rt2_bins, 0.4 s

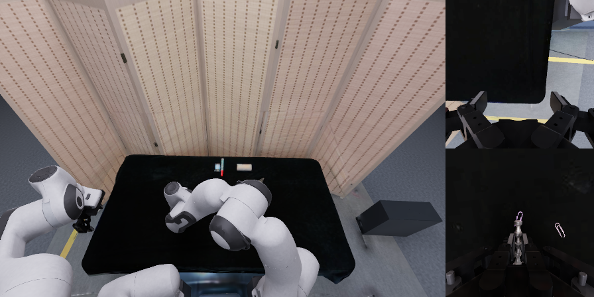R 375 192 40, 3 0 -100, -11 -99 0, 10. L 251 497 338, -2 2 -100, -100 0 2, 85. Camera -70 -21 1140, 65 -2 -76, -3 -100 0

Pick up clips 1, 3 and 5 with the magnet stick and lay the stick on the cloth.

0 127 126 121 128 128 128 255 128 128 128 128 128 128 0
